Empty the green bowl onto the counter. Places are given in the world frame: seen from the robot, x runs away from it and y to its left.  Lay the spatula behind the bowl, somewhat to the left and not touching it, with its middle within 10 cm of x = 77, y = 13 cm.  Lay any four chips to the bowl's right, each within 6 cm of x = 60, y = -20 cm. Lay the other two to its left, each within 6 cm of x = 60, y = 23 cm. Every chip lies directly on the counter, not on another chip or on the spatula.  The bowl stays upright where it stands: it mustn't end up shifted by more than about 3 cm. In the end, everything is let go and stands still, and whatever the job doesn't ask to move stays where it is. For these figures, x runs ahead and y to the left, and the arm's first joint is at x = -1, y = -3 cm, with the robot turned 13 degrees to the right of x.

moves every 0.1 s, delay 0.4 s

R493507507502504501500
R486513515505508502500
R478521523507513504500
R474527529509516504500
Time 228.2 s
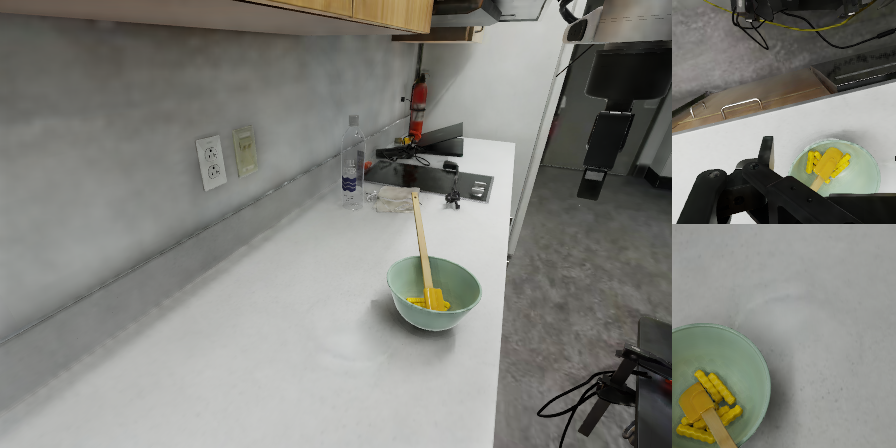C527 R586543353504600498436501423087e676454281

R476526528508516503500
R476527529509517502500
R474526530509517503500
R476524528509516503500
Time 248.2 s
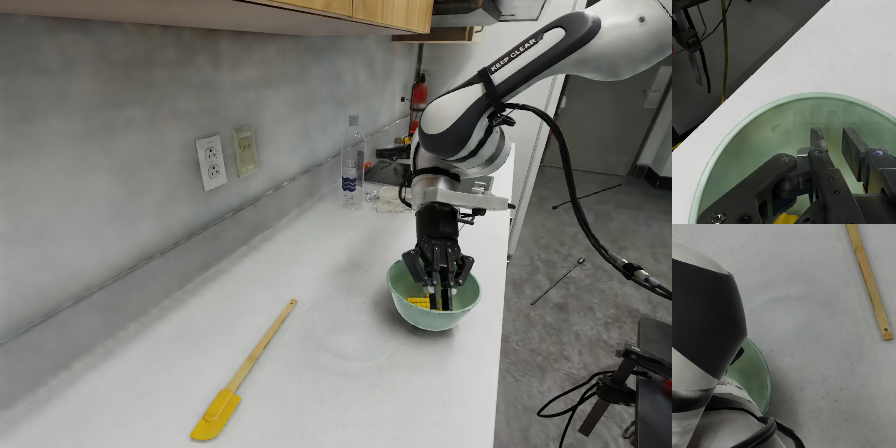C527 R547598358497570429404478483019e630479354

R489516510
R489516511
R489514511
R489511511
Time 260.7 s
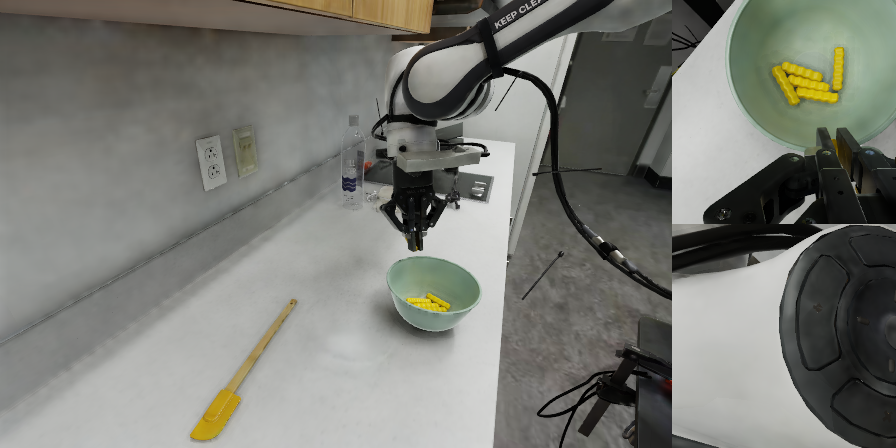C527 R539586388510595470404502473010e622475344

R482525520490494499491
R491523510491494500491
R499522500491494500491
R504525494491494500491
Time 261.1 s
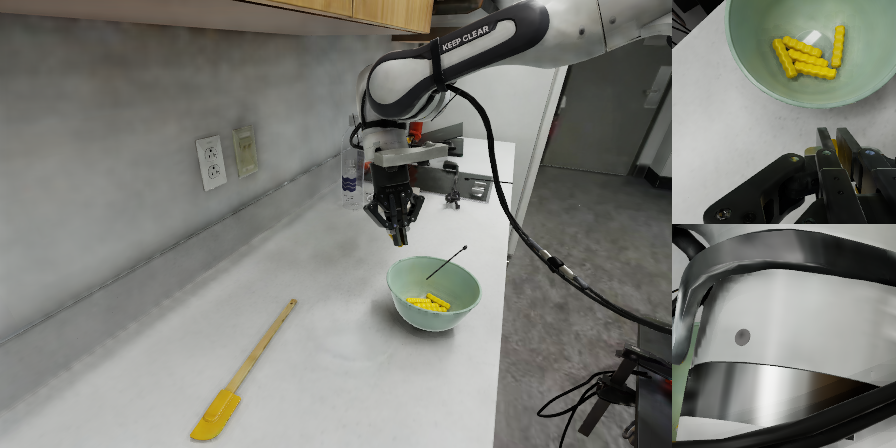C527 R534591397519590460407504465010e612494354

R507523492492494499491
R507520493493494499491
R506515495495495500491
R505512497496496500491
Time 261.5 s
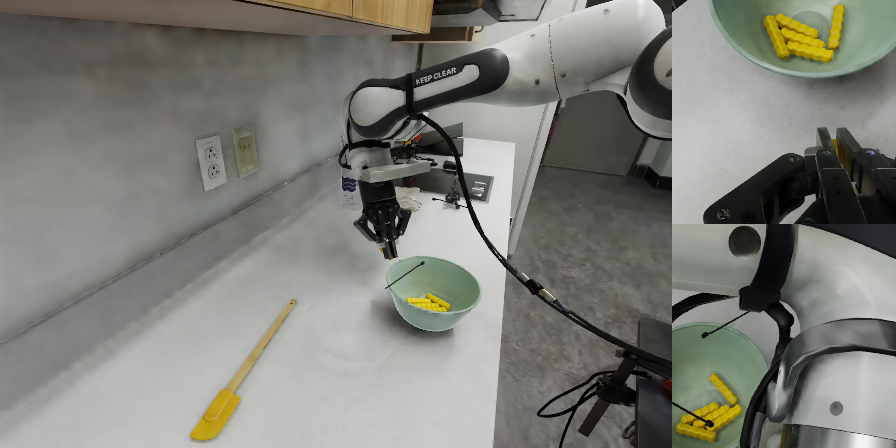C527 R531600398522586454408502461010e606510357

R505508499496496501491
R505507500496496501491
R504506501497497501491
R503507502497497501491
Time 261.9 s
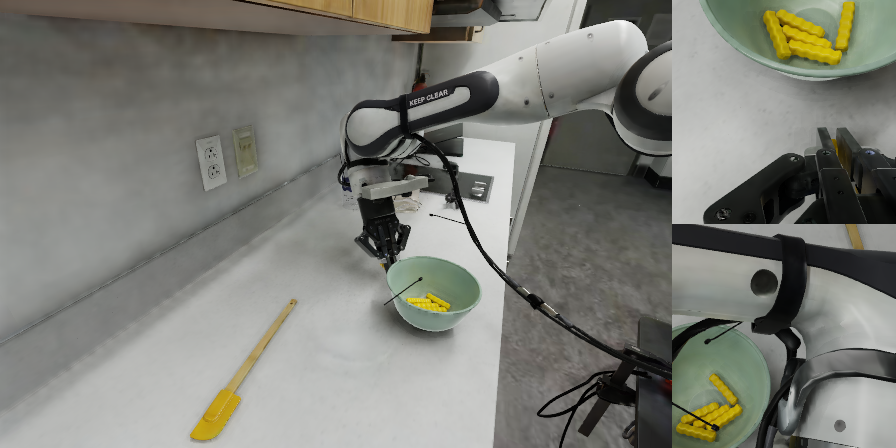C527 R532607395525584451409502458010e604515357

R503507502497497501491
R502507503498497501491
R502505503498498501491
R502503503498498501491
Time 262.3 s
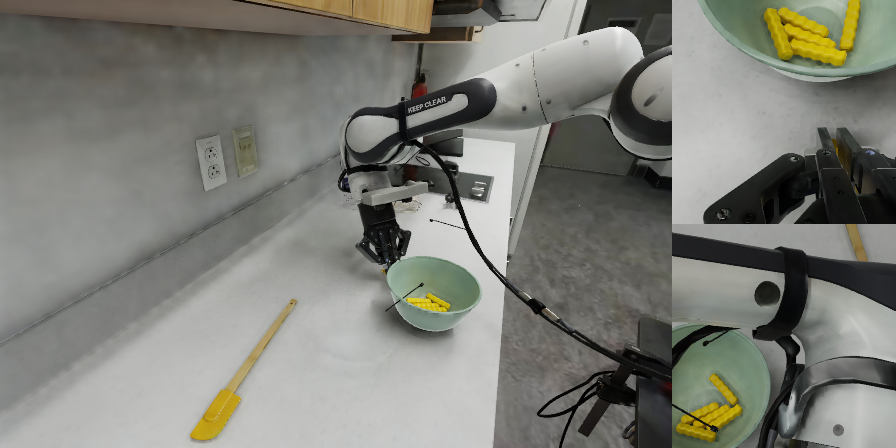C527 R533610394525583450410502457010e604517357

R501501504498498502491
R501500504498498502491
R501500504498498502491
R501500503498498502491
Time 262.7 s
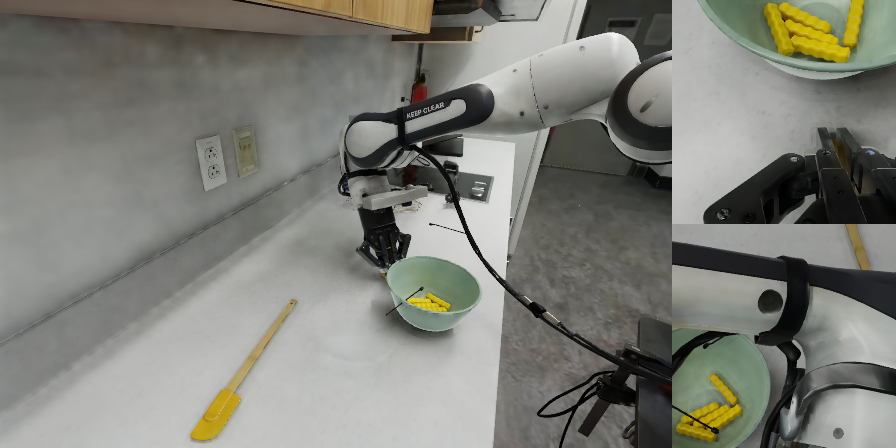C527 R533612394526583450410502457010e603518358

R501500502498498501514
R502500501498499501511
R501499499498499500511
R501498499
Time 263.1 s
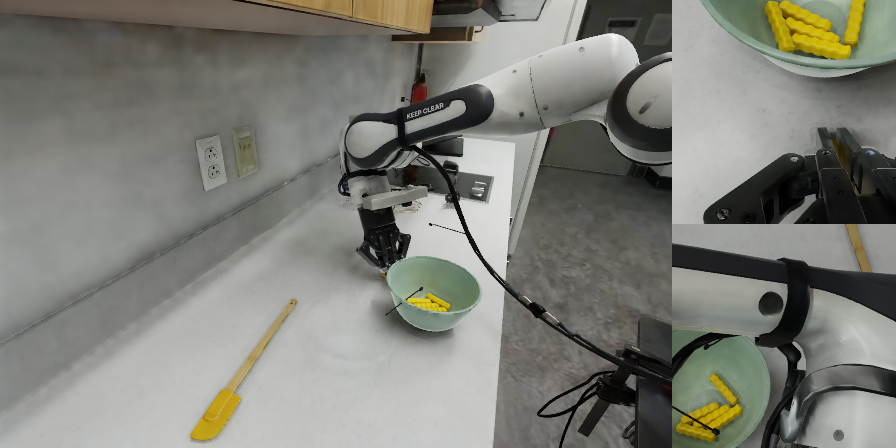C527 R533612395526583450410502456010e603518358

R500498498
R499499498
R499499498
hold
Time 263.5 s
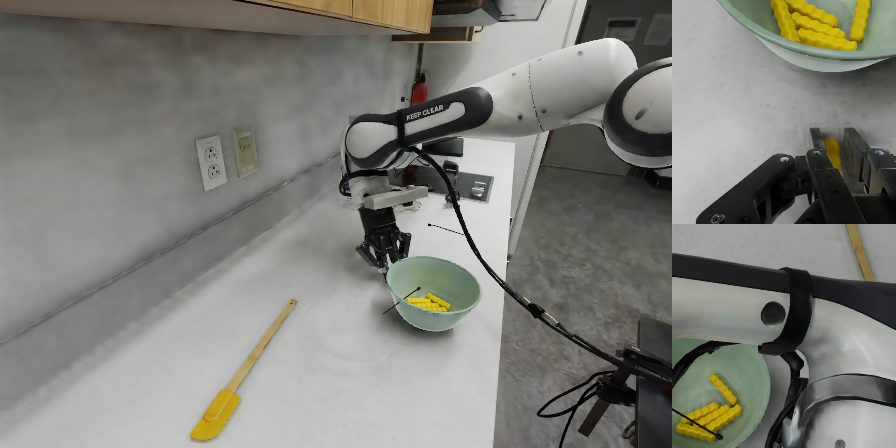C527 R534612395526582449411500455021e603520358

hold
hold
hold
hold
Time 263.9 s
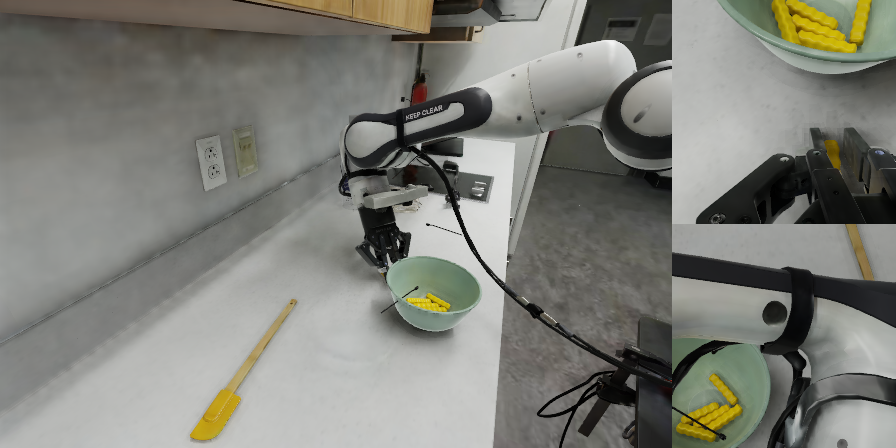C527 R534612395526582449411500454021e603520358

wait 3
R500486501501501501500
R500471502502502502500
R499450505506506506500
R500432507510510510500
R506429497513513513500
R515432484515515513500
R528456460513513510500
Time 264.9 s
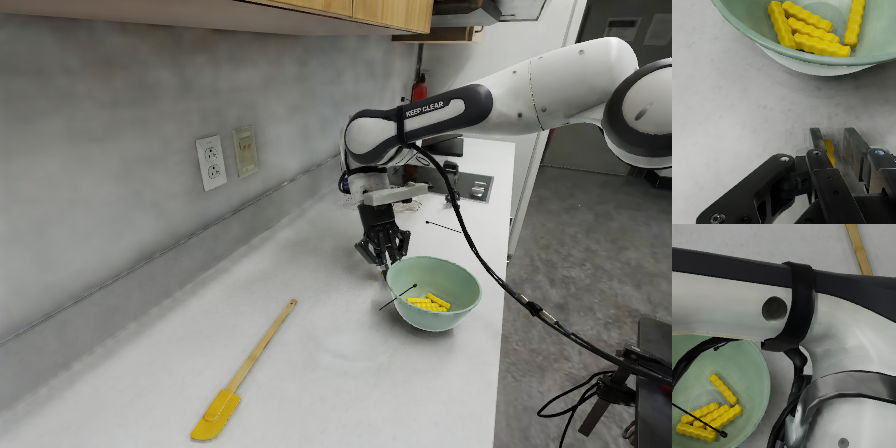C527 R532609396524583449411499455021e604517357

R544489432509511505500
R549523425503506498500
R545534433501504495500
R538530448501502494500
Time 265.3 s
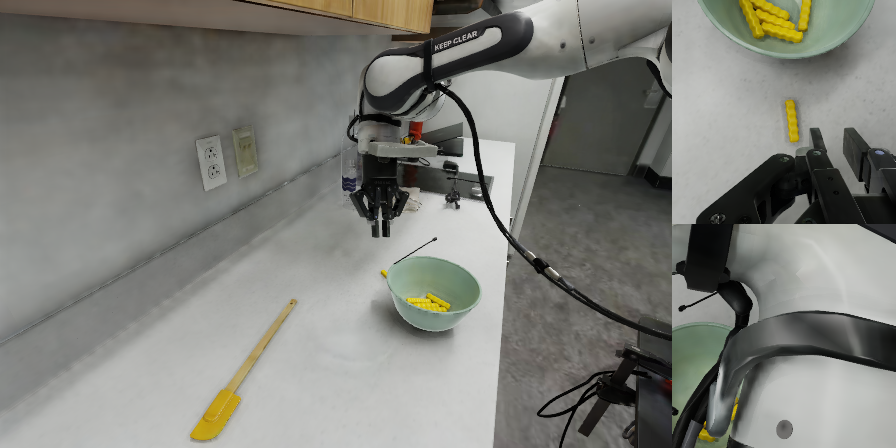C527 R525585405500592460407486466021e613496356

R529514458505505500500
R518501473506505503500
R520496466508507505500
R523494459510508507500
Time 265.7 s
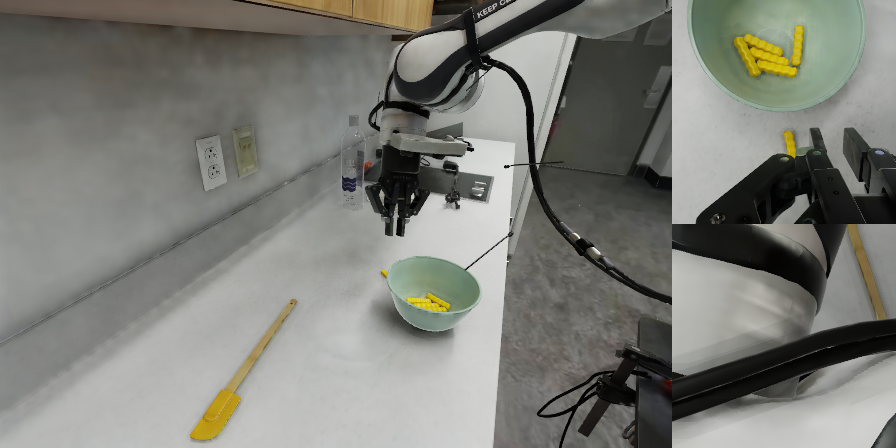C527 R532584392496593463406484471021e623477347

R526496451511509508500
R526497459510506505500
R525509464509504504500
R521522469509503503500
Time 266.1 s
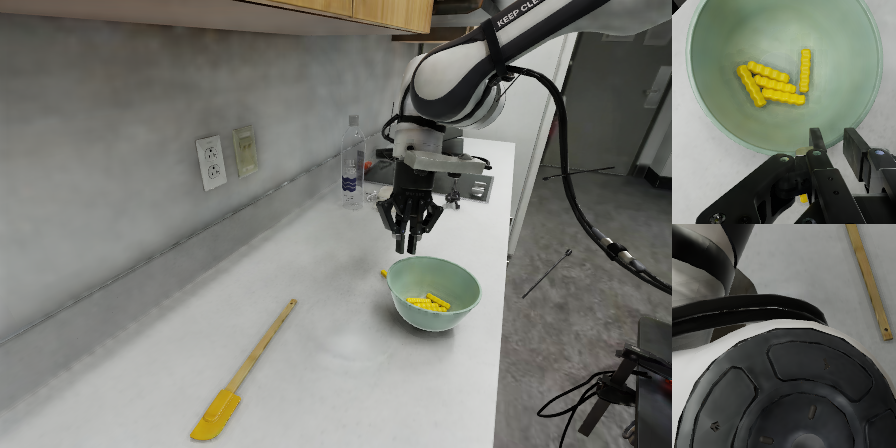C527 R535587384491594466405482475021e626471342

R516529473507503504500
R511534478506501502500
R506531484504500502500
R501528489504499501500
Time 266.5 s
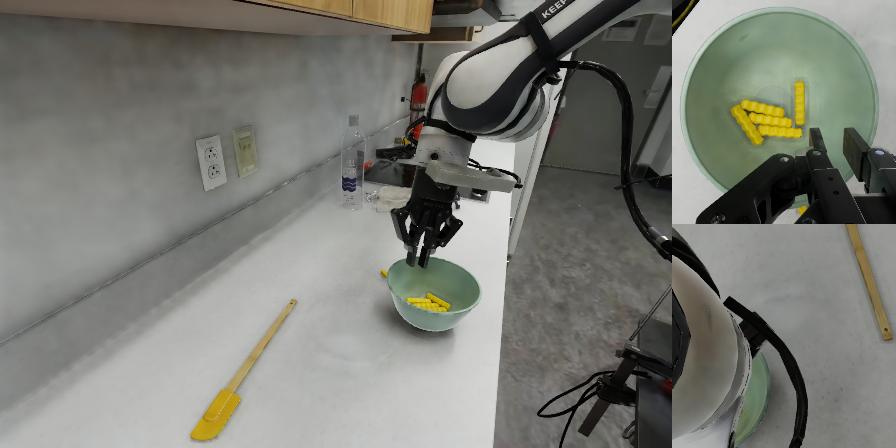C527 R538588374483595473404477481021e631463332

R498525491503499501500
R497522493503498501500
R497519495503498501500
R498516496503498500500
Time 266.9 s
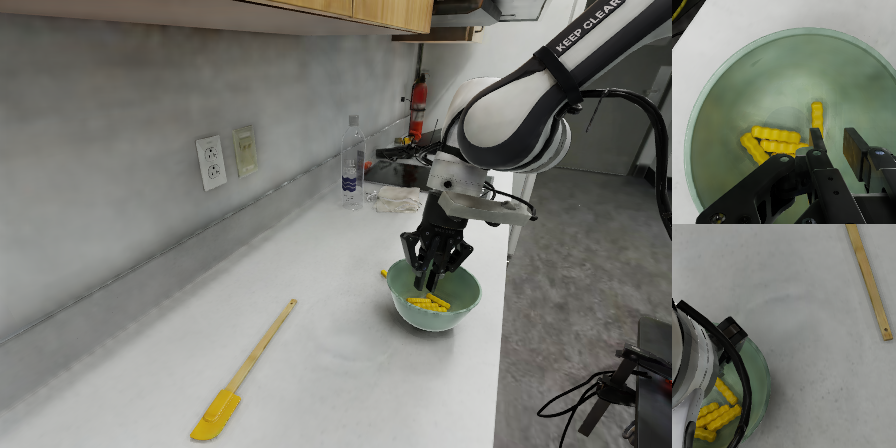C527 R541597369480595477404476483021e631462331

R498514497503498500500
R498512497503497500500
R497512498503497500500
R496512498503497500500
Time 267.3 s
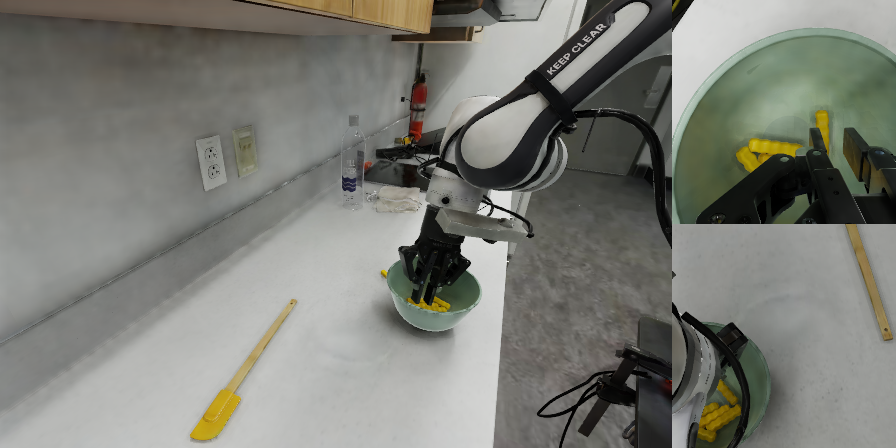C527 R540603367479595477404475484021e629464334

R496509499503498500500
R496506499503498501500
R496504499504498501500
R497503499504498500500
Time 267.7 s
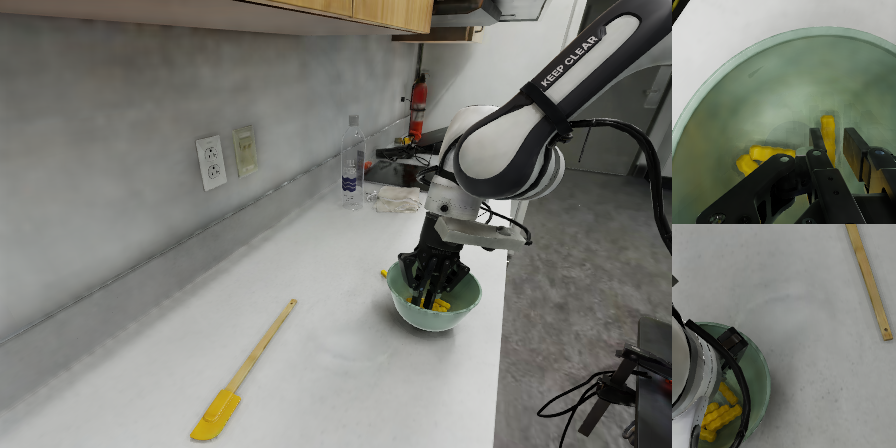C527 R540606367480595476404476484021e628466335

R497502499503497500500
R498502498503497500500
R498502498503498500500
R499502499
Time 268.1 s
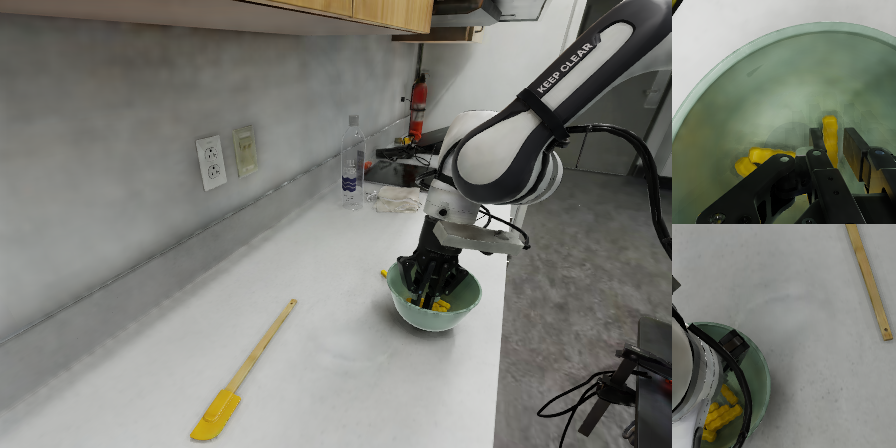C527 R540607367479595476404475484021e627467336

R500501498
R502501499
R502500499
R502500499
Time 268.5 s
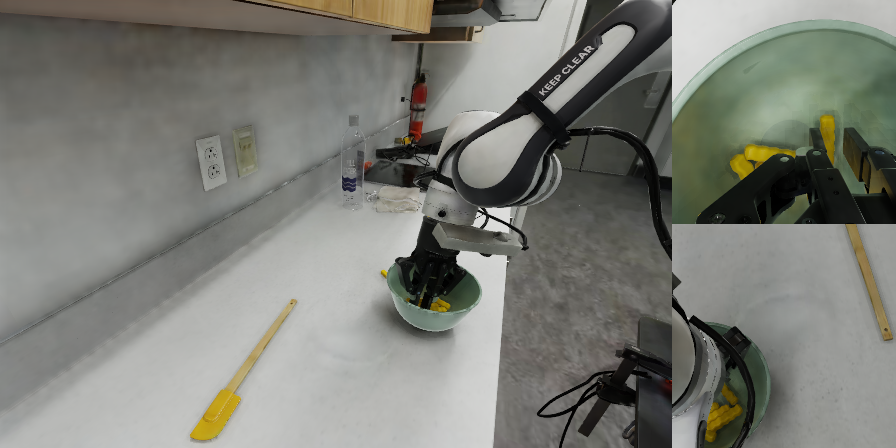C527 R539607367480595478405475481021e626467336

R502499499
hold
hold
R501498500
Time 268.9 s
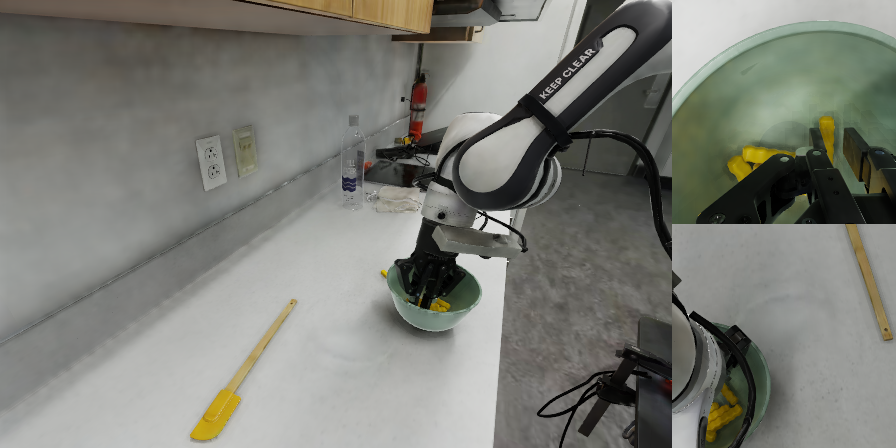C527 R539608366480596479405476481021e626467336

R501498500
R501498500
R501498500
R501498500
R501498500
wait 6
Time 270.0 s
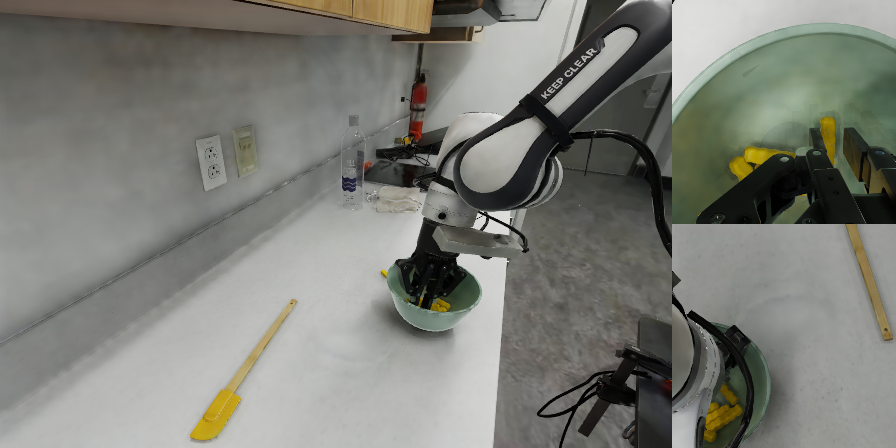C527 R539608366480596479405476481021e626467336

R498502501
R496504501
R496505501
R496507501
R495508501
R495510501
R495511501
R494512501
R495511501
R496511500
R496510501
R496509501
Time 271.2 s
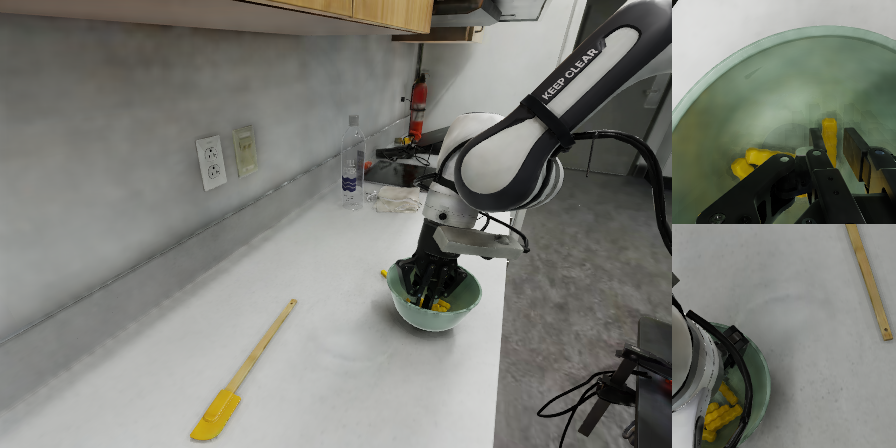C527 R540608366480596479405476481021e626467336

R496508501
R496508501
R496507501
R496507501
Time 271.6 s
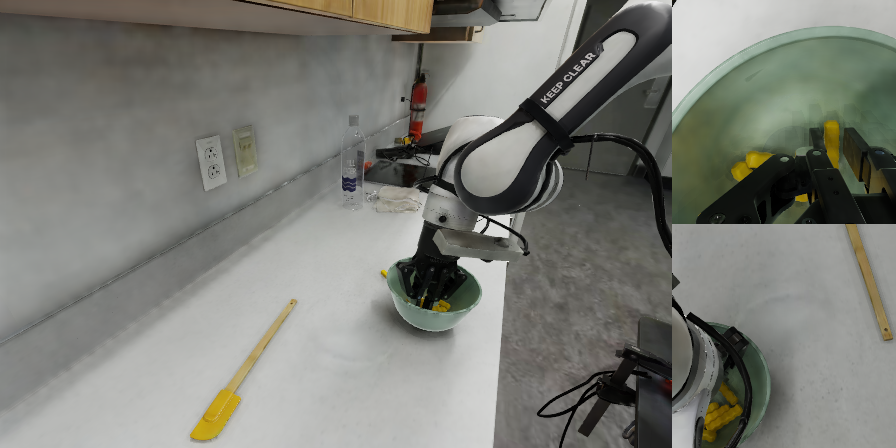C527 R540609366480596479405476481021e626467337

R496505502
R496502502
R496500502
R497499502
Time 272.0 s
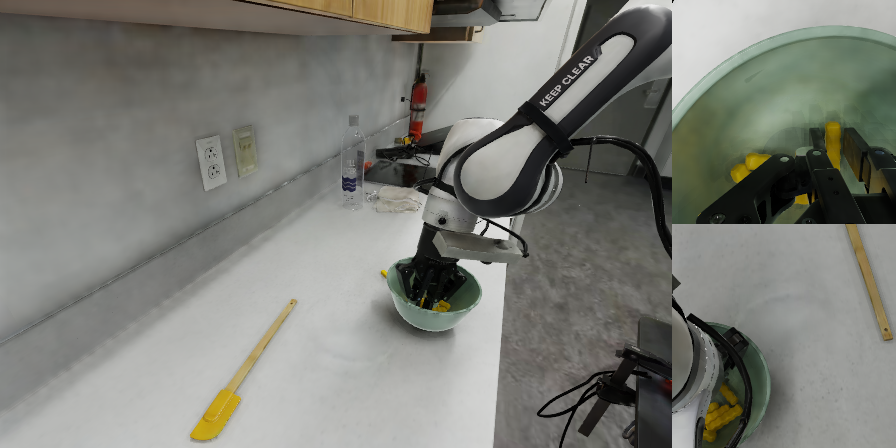C527 R540610366480596479405476481021e626468337

R499499501
hold
hold
hold
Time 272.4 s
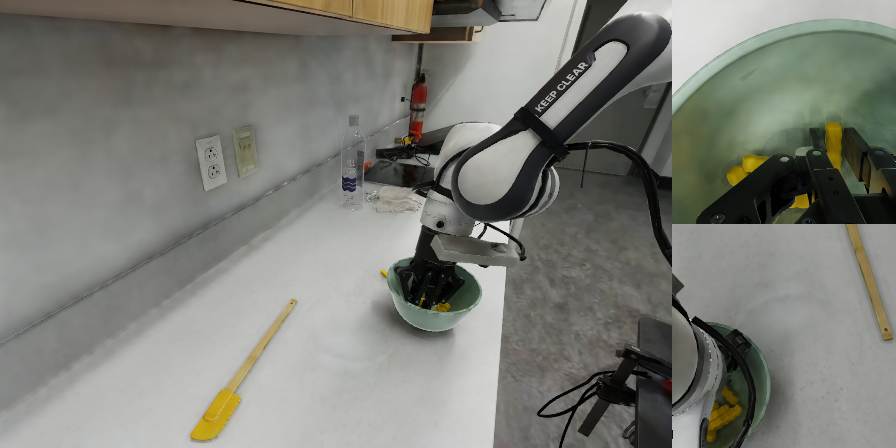C527 R539611366480596479405476481021e625469338

R501499499499500500487
R501499499499500500487
R501499499499500500490
hold
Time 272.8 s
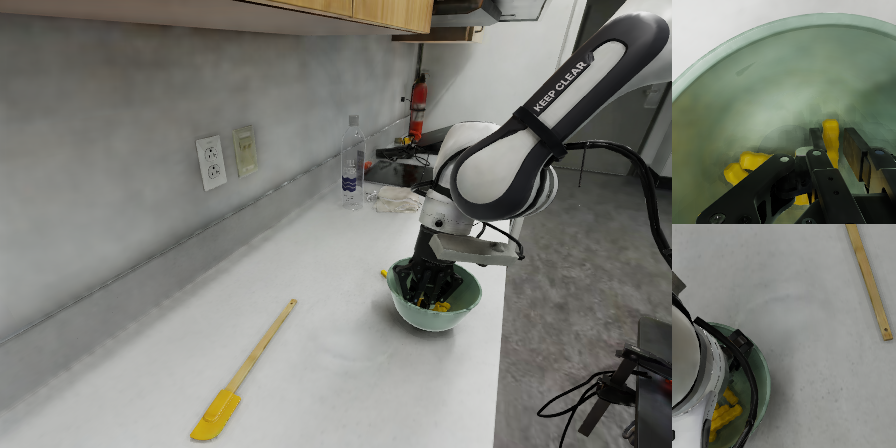C527 R538611366480596479405476481021e625469338

hold
hold
hold
hold
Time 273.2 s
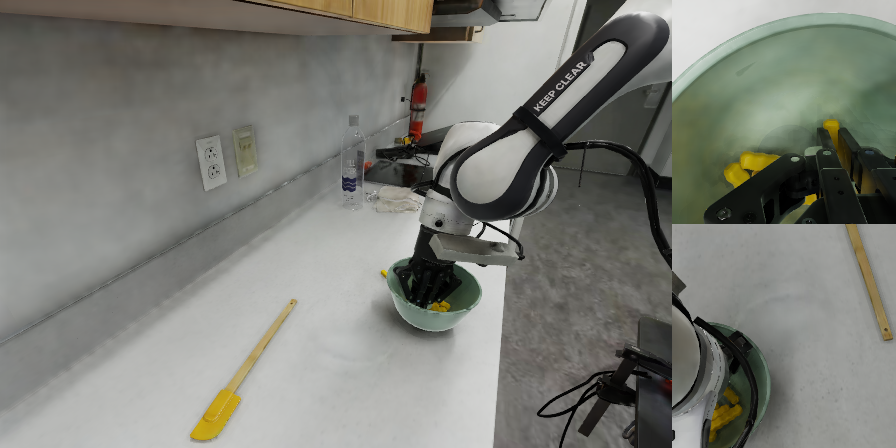C527 R538611366480596479405476481009e625469338

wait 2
R499497500500500500492
R499495500500500500492
R500491500500500500492
R500488500
R503478501501500498492
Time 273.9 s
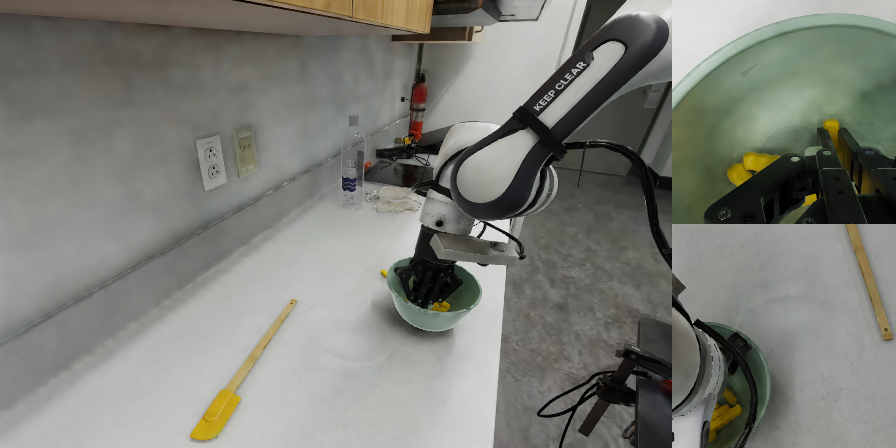C527 R539611366480596479405476481009e625469338

R506468502502500496492
R509453507504500492492
R511442511505500489492
R509443524507499486492
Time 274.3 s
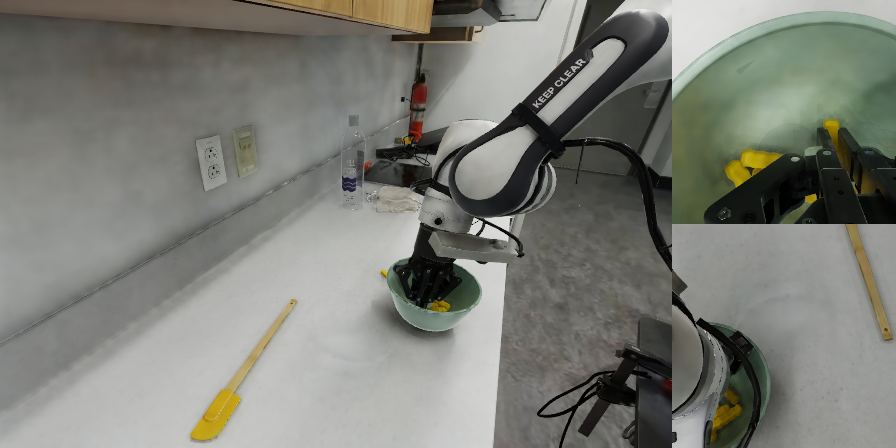C527 R538610367480596478405476481009e625468337

R505448535508499484492
R501467533507500487492
R498484526505500491492
R497498518504500494492
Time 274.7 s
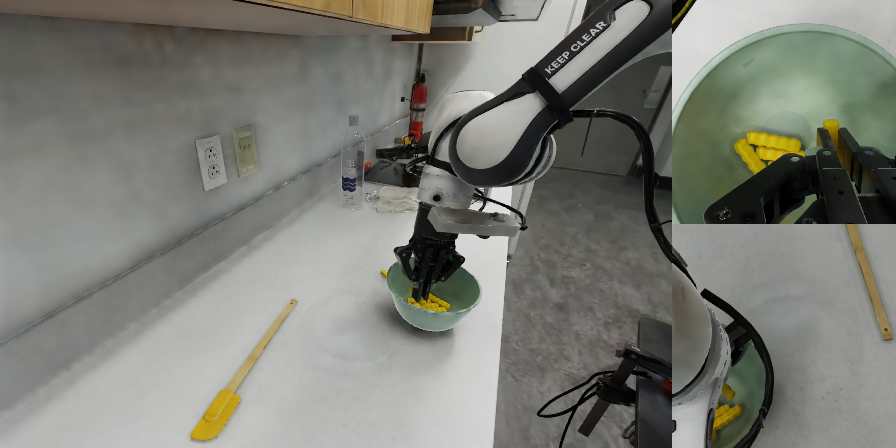C527 R540599368487597478403483480009e627464333

R497505514503500495492
R495507513502500496492
R494506513502500496492
R495504510502500497492
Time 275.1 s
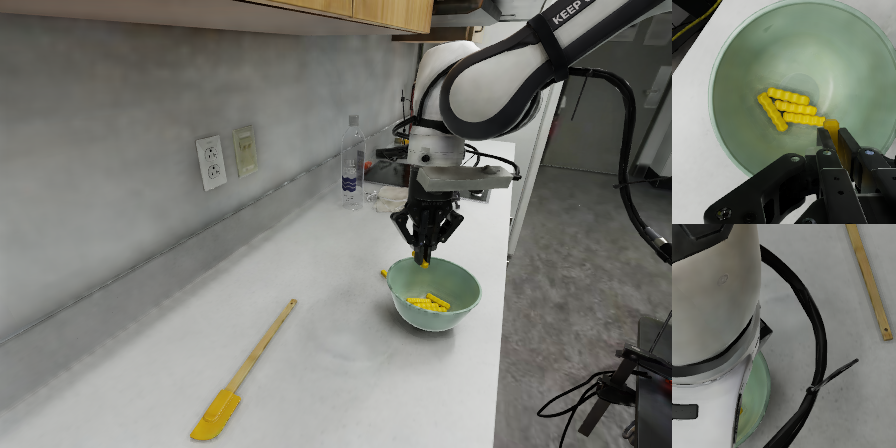C527 R541586377498599484402495479009e628462329

R495504507
R496503505
R497503503
R498503503
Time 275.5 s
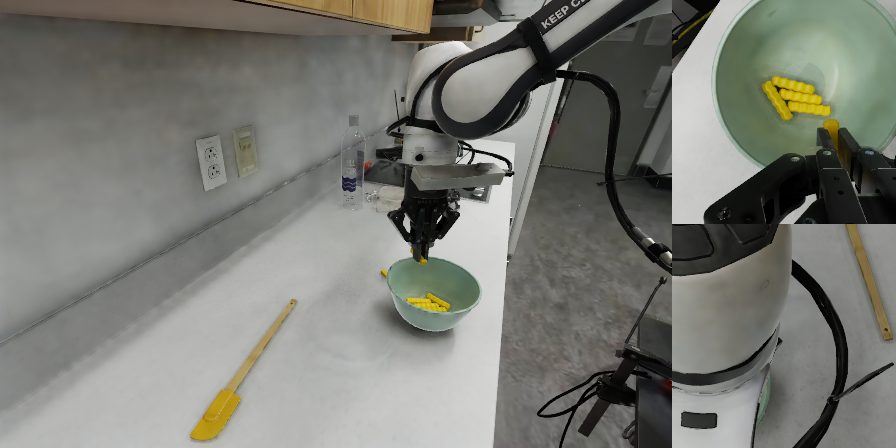C527 R541587380501599485402498479009e627464331

R498503503
R498503502
R498502501
R499501501
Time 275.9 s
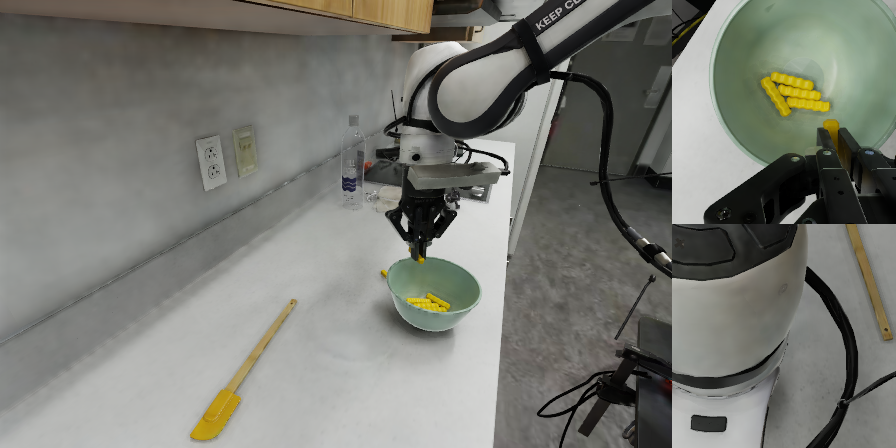C527 R540587381502599485402499479009e626465332

hold
hold
hold
hold
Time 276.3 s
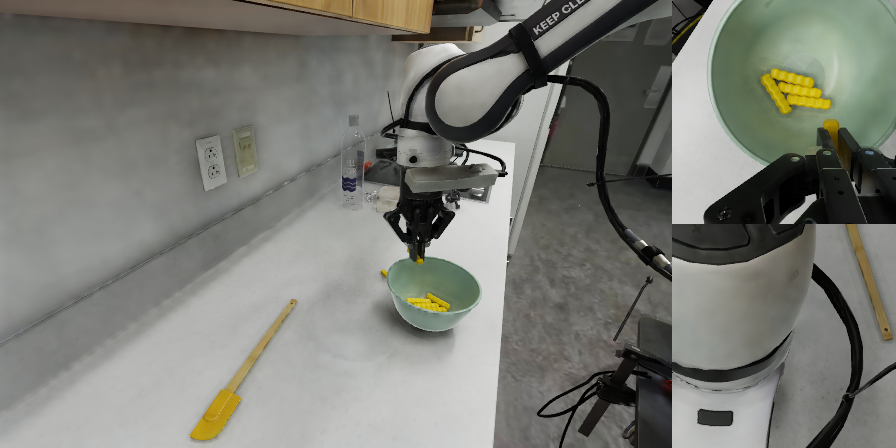C527 R539588381503599486402500479009e625465332

hold
R506499514500497500492
R511498528500494500492
R516497540500491500492
R517498546499489501492
R517499548498488501492
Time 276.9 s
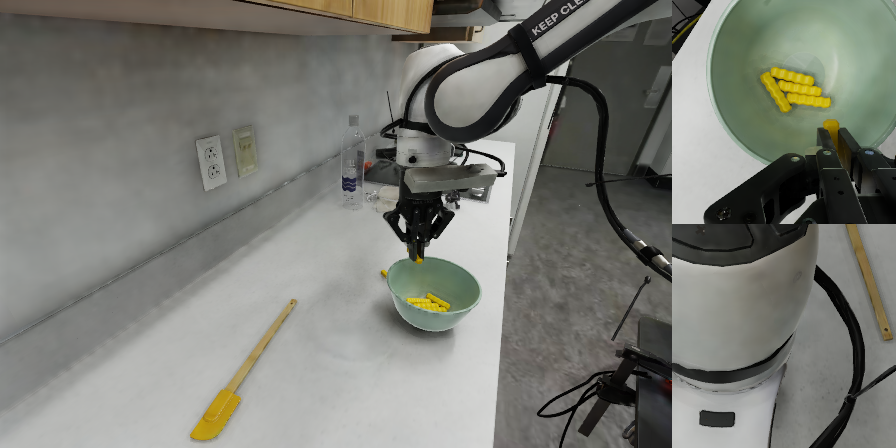C527 R540588382503599487402500479009e625465332

R512500535498490501492
R510509532498490501492
R509518531498489501492
R510523531499489501492
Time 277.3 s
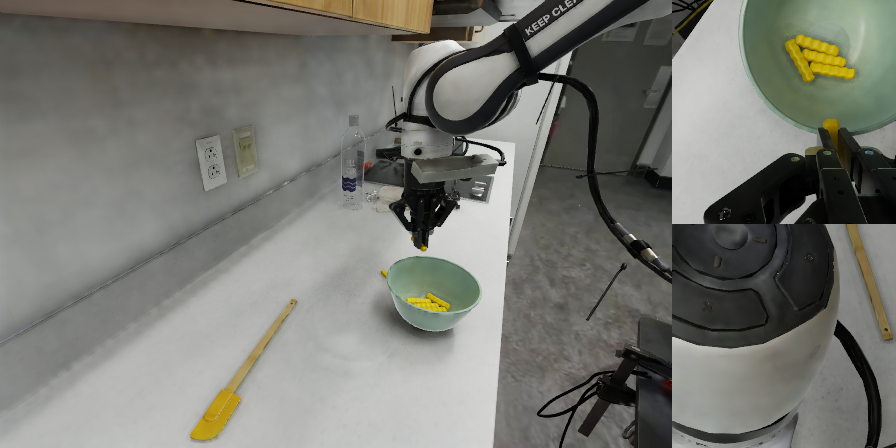C527 R544587392505599488404502474009e625466335

R507534521498491501492
R502540511499494502492
R497542503499495503492
R495537500500496503492
